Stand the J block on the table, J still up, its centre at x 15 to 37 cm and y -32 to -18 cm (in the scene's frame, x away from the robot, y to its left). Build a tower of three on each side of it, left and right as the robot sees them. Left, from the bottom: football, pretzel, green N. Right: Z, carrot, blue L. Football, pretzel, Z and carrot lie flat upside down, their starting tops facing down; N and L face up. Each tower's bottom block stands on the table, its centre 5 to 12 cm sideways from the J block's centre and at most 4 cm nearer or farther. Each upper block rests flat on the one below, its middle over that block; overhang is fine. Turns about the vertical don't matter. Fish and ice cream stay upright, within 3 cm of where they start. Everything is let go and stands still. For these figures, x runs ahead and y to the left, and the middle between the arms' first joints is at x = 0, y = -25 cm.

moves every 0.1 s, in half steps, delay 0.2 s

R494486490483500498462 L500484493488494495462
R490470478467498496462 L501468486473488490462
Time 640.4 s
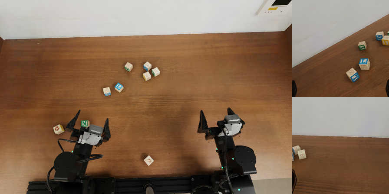C567 R566650302491511599599498510100 L458652295513511599590541483100

R487434473466498497482 L498434480470482485482
R488406475471500498500 L488398484478472482500
R489414476468502497500 L485400486480468481500
R490424475467502498500 L482408485477466481500
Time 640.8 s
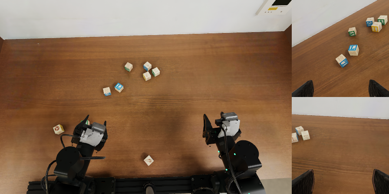C567 R564650297489535593599497514062 L460653291513532594591534476063

R491424477467504498500 L480410486477464481500
R490422478468504500500 L482408489476464479500
R489422481468504500500 L488408491478466478500
R487424482466506501500 L492410491477466476500
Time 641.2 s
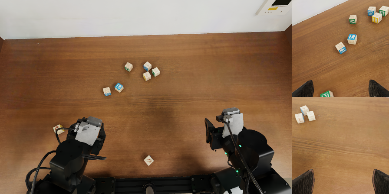C567 R561641290489563577598496517062 L459643286503554584595524481063

R485426481466504501500 L497412490479468475500
R483428482466504501500 L499414491479470475500
R483430482466504501500 L502416492479472475500
R478432482464502502500 L507420492476474475500
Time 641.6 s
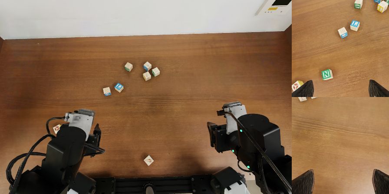C567 R560634285492580560598496518062 L458635283497570572598515490063

R477450492481502507500 L511432496483478475500
R479468503496500509500 L512448500491482480500
R487484501502500508500 L509458499494486482500
R492482498504500507500 L506460499496488486500
